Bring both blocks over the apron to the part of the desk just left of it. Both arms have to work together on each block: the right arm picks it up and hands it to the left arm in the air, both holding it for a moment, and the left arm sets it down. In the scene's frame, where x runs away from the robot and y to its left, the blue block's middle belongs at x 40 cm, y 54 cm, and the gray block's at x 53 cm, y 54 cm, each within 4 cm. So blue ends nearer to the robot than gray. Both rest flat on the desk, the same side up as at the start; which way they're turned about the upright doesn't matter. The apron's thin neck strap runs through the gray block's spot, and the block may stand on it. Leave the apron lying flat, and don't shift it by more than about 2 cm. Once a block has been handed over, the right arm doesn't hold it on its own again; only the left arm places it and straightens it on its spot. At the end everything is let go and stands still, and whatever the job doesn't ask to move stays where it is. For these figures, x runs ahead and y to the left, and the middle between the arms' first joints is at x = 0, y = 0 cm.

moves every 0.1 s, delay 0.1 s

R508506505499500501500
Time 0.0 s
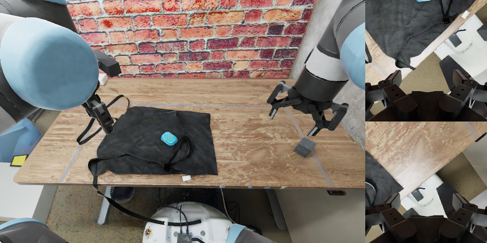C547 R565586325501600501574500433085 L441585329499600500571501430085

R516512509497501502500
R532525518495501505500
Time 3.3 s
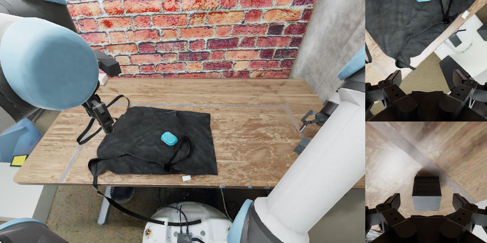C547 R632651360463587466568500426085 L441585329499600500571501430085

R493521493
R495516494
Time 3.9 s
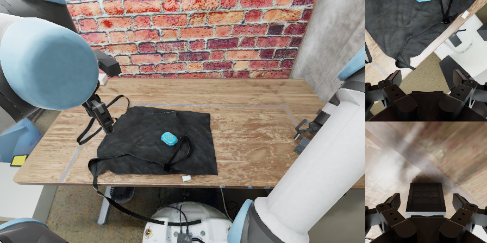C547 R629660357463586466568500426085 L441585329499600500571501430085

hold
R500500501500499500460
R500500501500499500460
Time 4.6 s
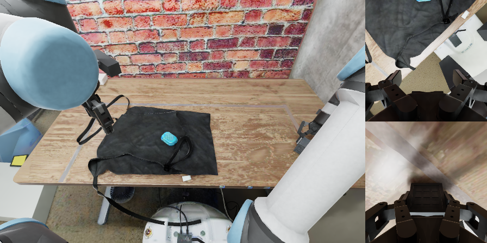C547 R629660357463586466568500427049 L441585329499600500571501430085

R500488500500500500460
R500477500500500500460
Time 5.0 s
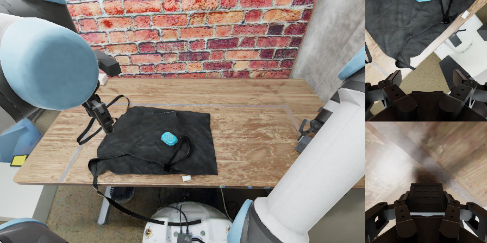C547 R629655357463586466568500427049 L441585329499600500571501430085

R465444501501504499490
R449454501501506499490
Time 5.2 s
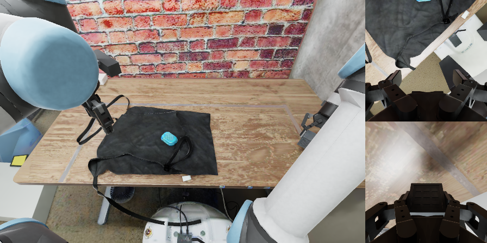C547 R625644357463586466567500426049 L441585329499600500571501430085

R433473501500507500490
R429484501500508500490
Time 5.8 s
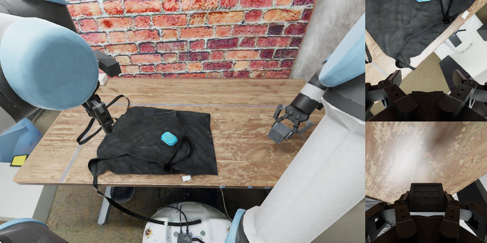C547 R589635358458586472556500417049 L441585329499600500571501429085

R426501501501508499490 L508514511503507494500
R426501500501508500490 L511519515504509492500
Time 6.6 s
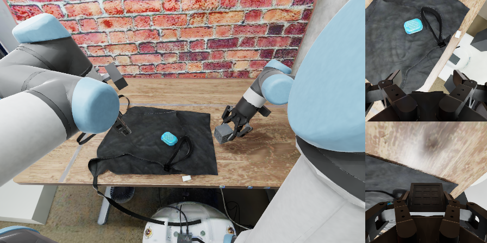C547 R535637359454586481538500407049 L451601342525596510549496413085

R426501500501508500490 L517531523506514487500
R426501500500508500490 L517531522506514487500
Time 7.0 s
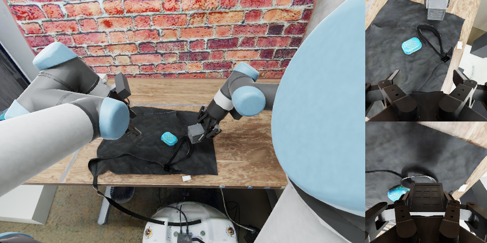C547 R508637360452587486528500404049 L458612350543590511532497405085

R435503500500507500490 L512521515504509491500
R443503500500506500490 L509518513503508493500
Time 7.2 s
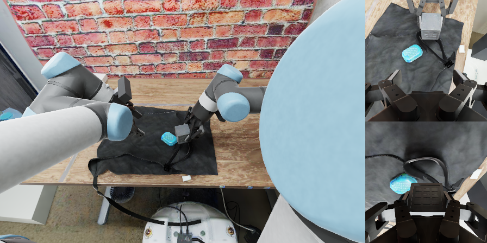C547 R494638360452587489523500403049 L460616354550586511525498403085

R459502500500504500490 L506513508503506495500
R470501500500503500490 L505510507502504496500
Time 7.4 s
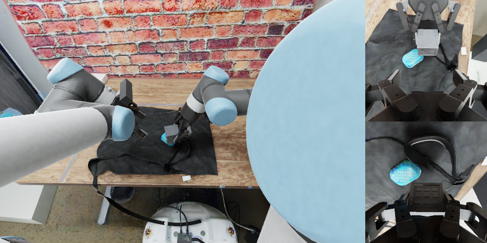C547 R485638360451587490520500402049 L462619356554584510520499402085

R486500500 L503505503501502498500
R494500500 L501502501
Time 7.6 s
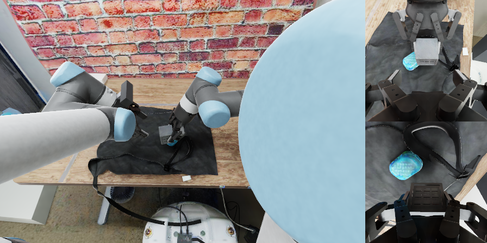C547 R480638360451587491518500402049 L463621357556582510518500402085

hold
hold
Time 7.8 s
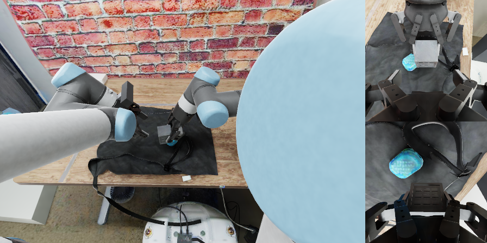C547 R479638360451587491518500402049 L463621357556582510518499402085

hold
L508510503501500500480
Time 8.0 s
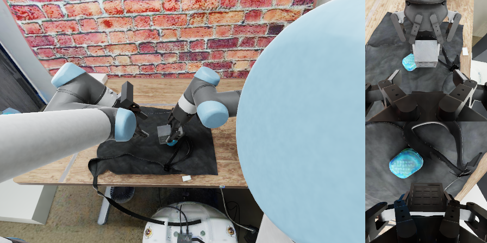C547 R479638360451587491518500402049 L463621357556582510518499402085

L515520504501500500480
L522531505500500500481
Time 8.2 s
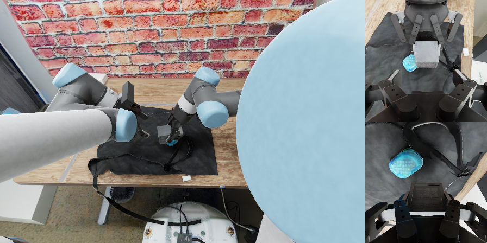C547 R479638360451587491518500402049 L464623358556582510518500402076

L524534505
L520529504
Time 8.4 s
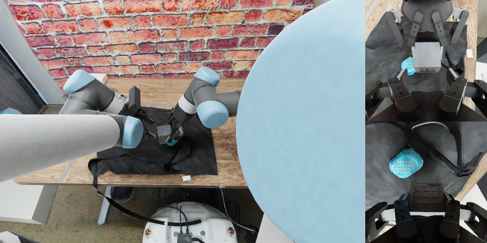C547 R479638360451587491518500402049 L468628359556582510518500402065

L515521502
L506510500
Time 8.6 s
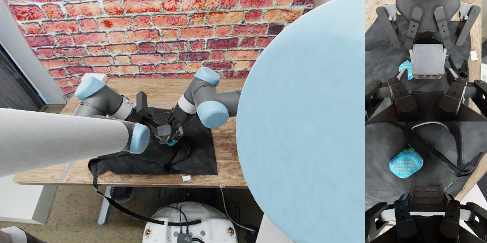C547 R479638360451587491518500402049 L472633359556582510518500402065

L503506499
L500502499
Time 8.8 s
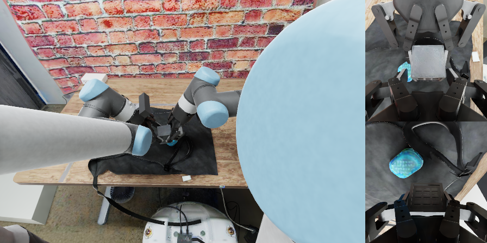C547 R479638360451587491518500402049 L473635360556582510518500402065

L500502499
L500502499
L500502499
hold
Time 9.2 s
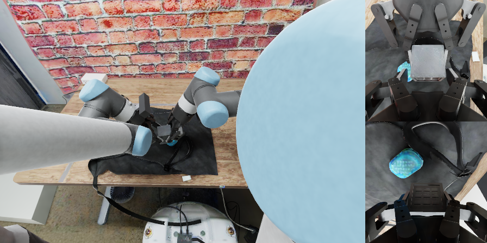C547 R479638360451587491518500402049 L473635360556582510518500402065

hold
hold
L500501499500500500485
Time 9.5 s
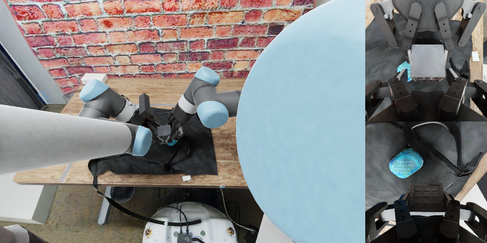C547 R479638360451587491518500402049 L473635359556582510518500402065

L500501498500500500485
L500500499500500500486
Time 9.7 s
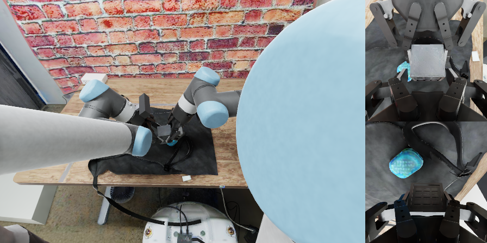C547 R479638360451587491518500402049 L473635359556582510518500402057

hold
hold
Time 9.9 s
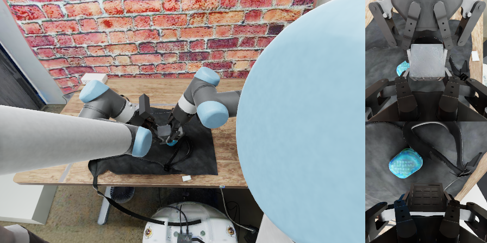C547 R479639360451587491518500402049 L473635359556582510518500402050

hold
L501500500500500500460
L501500500500500500460
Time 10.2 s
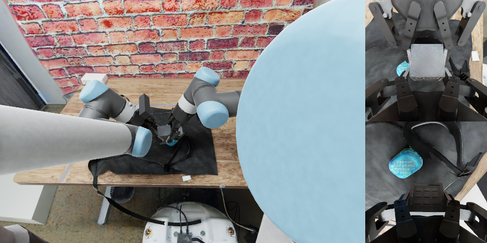C547 R479639360451587491518500402049 L473635359556582510518500402050

L501500500500500500460
hold
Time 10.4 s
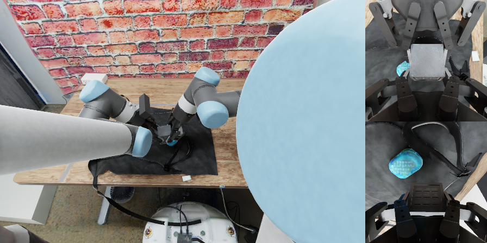C547 R479639360451587491518500402049 L473635359556582510518500402049

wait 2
R500499500500500500536
R500499500500500500536
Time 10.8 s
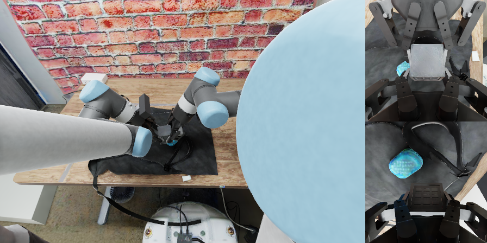C547 R479639360451587491518500402049 L473635359556582510518500402049

R503494501500500500536 L489499502
R506488502500500500527 L477499504
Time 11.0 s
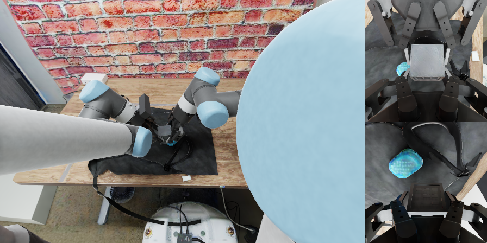C547 R480638360451587491518500402064 L473636359556582510518500402049

R515482503500502500515 L455498509
R521479504500503500500 L441497512
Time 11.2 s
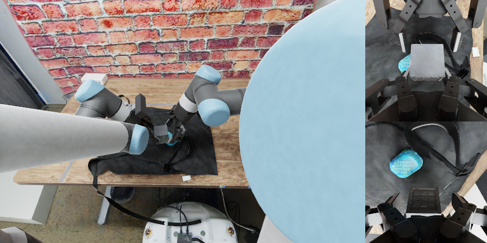C547 R481636361451587491518500402083 L468636360556582510518500402049

R520488504500512500500 L429496515
R513498504500519500500 L427496515
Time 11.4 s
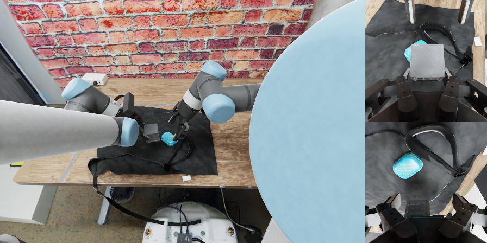C547 R485633361451587492515500401085 L456635362556582510518500402049

R508507503500525500500 L426496516
R506507503501524500500 L425496516
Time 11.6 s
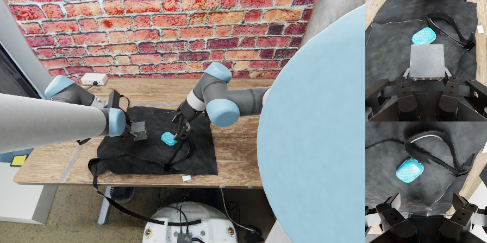C547 R487634362450587499501500400085 L443635365556582510518500402049

R506508502501524500500 L425497516
R505508501500524500500 L425497516
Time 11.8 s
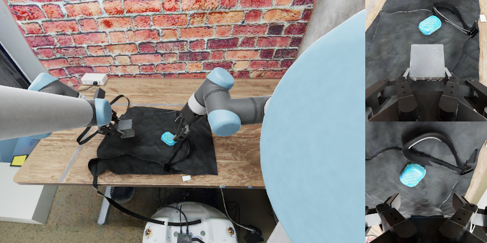C547 R488635362451587507486500401085 L429634368556582510518500402049

R505509501500525500500 L426497515
R504509501500525500500 L426497515
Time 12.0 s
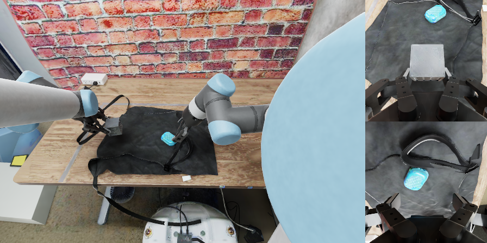C547 R489637363452587515471500404085 L416634370556582510518500402049

R503509501500523500500 L425499515
R503509500499521500500 L425502516
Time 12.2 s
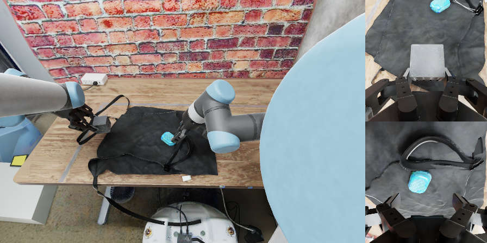C547 R489638363455586522456500410085 L402633373556582510518500402049

R503508500499517500500 L426510515
R503507500500515500500 L427517514
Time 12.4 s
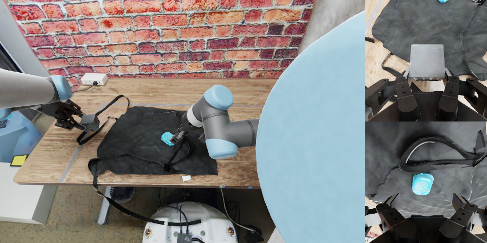C547 R490640363458586528445500416085 L389634376556582510518500402049

R501505500500510500500 L439532511
R501505499500508499500 L451543509
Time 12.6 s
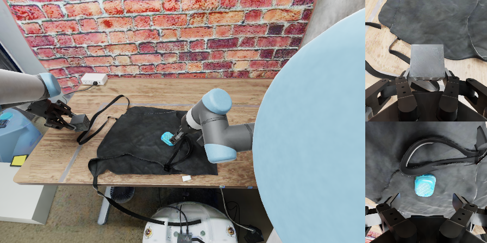C547 R490640363460586531438500421085 L376637379556582510518500402049

R501503499499504499500 L473546505
R501503499 L486540503
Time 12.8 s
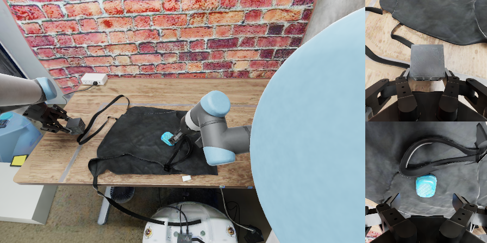C547 R490641363462586533435500424085 L369646380556582510518500402049

L496527501
L497519500
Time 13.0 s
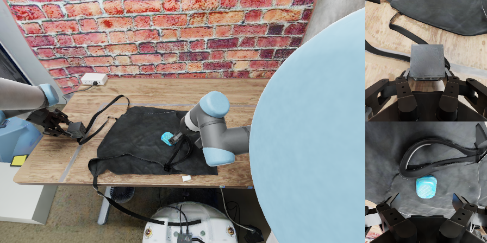C547 R490641363462587533434500425085 L367652381556582510518500402049

L498509499
L498505499
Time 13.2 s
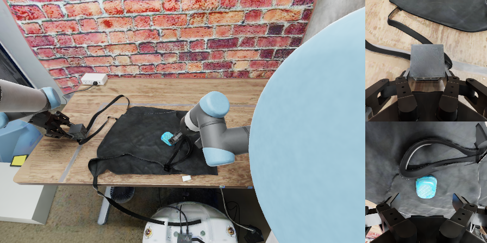C547 R490641363463587533434500425085 L367655381556582510518500402049

L498502499
L498502499
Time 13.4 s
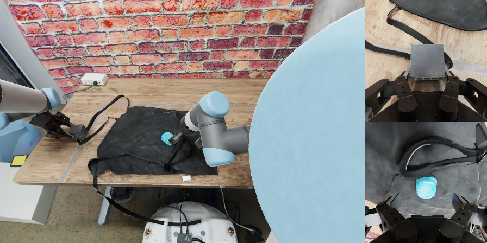C547 R490641363463587533434500425085 L367655381556582510518500402049

L498501499
L498501499
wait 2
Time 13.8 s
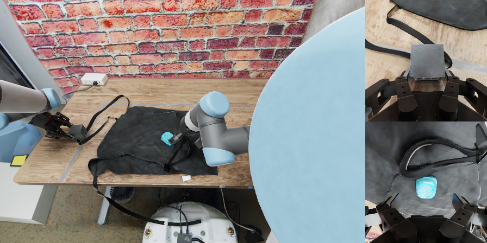C547 R490642363463587533434500425085 L366656381556582510518500402049

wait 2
R496508503 L500500500500500500536
R492515507 L500500500500500500536
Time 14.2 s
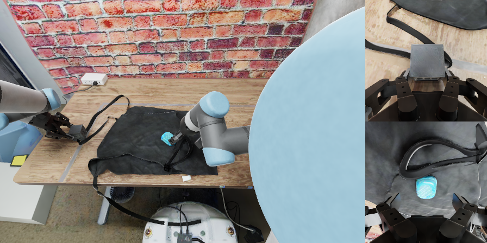C547 R490642363463587533434500425085 L366656381556582510518500402049

R486529512 L496494500500500500536
R482536516 L492488499500500500529
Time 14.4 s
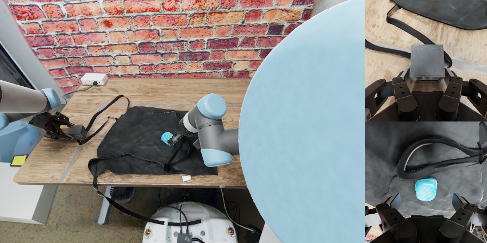C547 R488645364463587533434500425085 L366656381556582510518500402063

R482536515 L483475497500500500515
R485528513 L478466496
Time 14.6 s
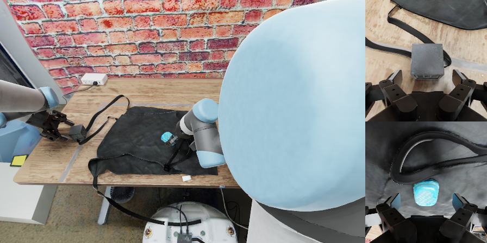C547 R485652367463587533434500425085 L364654380556582510518499402084

R490518509 L474459496
R493513507 L474459496
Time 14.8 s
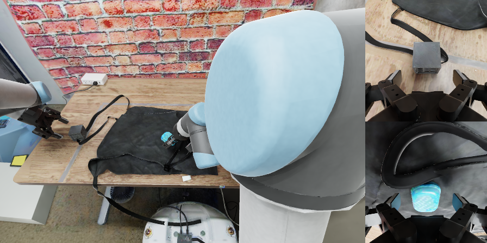C547 R483657369463587533434500425085 L360648379557582509518499402085

R497506504 L479466497
R498502503 L485474498
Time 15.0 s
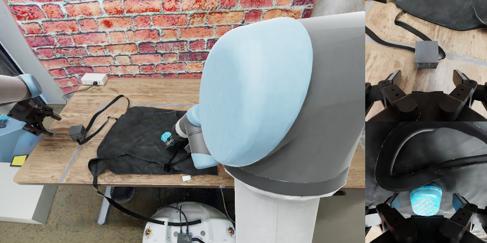C547 R482660370463587532434500425085 L356641378557582510518499402085

R499499502 L494486499
L497491500
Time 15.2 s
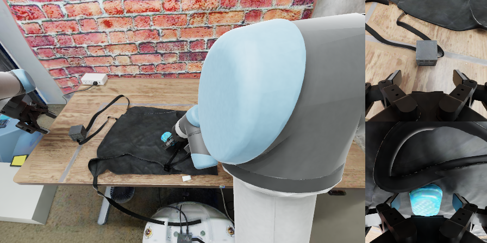C547 R481660370463587533434500425085 L353638378557582510518499402085

L500495501
L500495501
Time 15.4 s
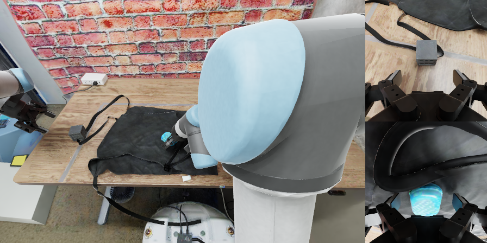C547 R481660370463587533434500425085 L353638378557582510518499402085

L500495501
L500495501
L500497500
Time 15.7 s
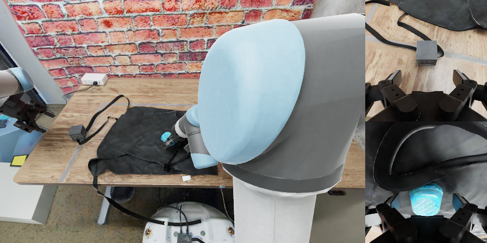C547 R481660371463587533434500425085 L353637378556582510518499402085

hold
hold
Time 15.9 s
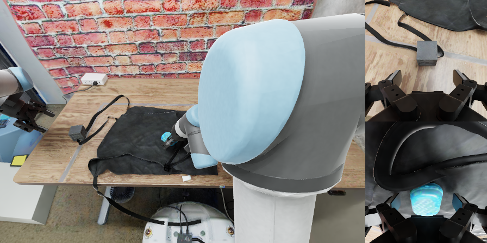C547 R481660371463587533434500425085 L353637378556582510518500402085

hold
R501500500500500500460 L510497499
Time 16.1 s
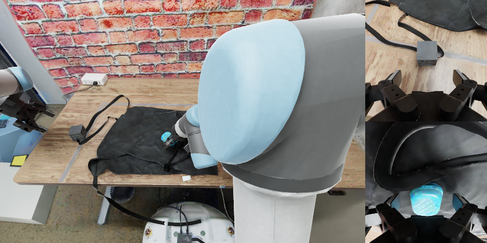C547 R481660371463587533434500425085 L353636378556582510518500402085

R501500500500500500460 L520493497
R500500500500500500460 L541487494
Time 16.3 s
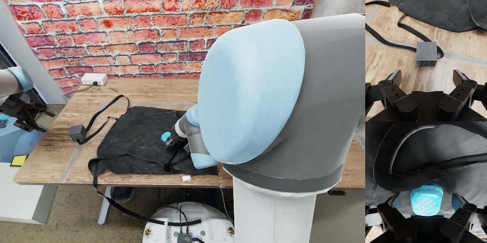C547 R481660371463587533434500425075 L355636378556582510518500402085

R500499499500500500460 L554483492
R500499499500500500460 L566481491
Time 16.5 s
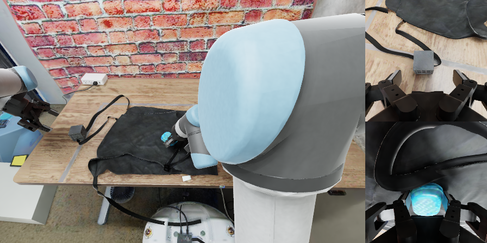C547 R481660371463587533434500425051 L362633377556582510518500402085

R501499499500500500460 L568481490
R500488500500500500460 L571483490
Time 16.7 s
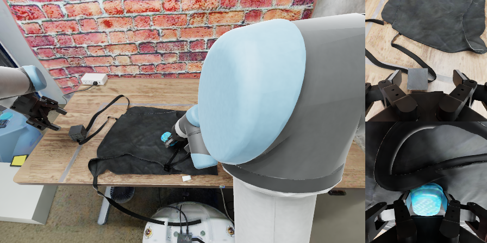C547 R481660371463587533434500425050 L374630375556582510518500402085

R499476500500500500460 L571485490
R494465499500488500490 L571487490
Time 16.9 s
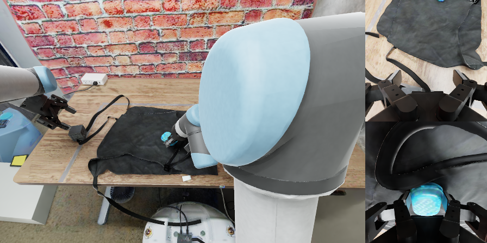C547 R481658370463587533434500425050 L387626373556582510518500402085

R490463498500476500490 L571489489
R484465497501466501490 L572491489
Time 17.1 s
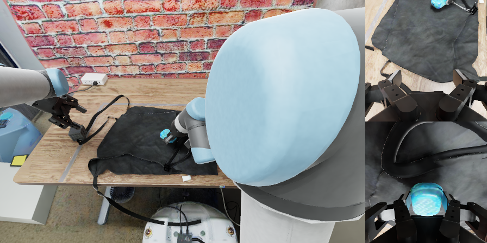C547 R480652370460587529440500420050 L400624371556582510518500402085

R481469496501465501490 L572493489
R477474495501465501490 L572495489
